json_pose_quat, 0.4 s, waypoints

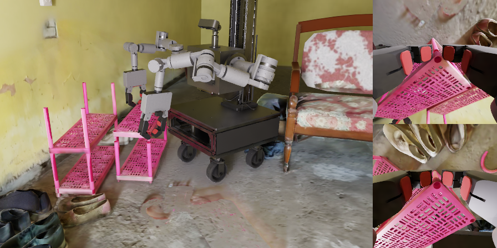R 220 -662 302, -1 -3 -100, -99 -11 1, 3. L 419 -44 306, 11 -14 -98, 99 8 10, 3. Camera 1239 1547 1042, -52 -78 -34, -83 56 0
{"right": {"position": [0.220, -0.662, 0.302], "rotation": [0.016, 0.746, -0.665, 0.007], "gripper": 0.003}, "left": {"position": [0.419, -0.044, 0.306], "rotation": [0.087, 0.677, 0.731, -0.015], "gripper": 0.003}}

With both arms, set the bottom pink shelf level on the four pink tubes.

{"right": {"position": [0.221, -0.662, 0.298], "rotation": [0.015, 0.744, -0.668, 0.008], "gripper": 0.000}, "left": {"position": [0.420, -0.045, 0.303], "rotation": [0.086, 0.681, 0.727, -0.015], "gripper": 0.000}}
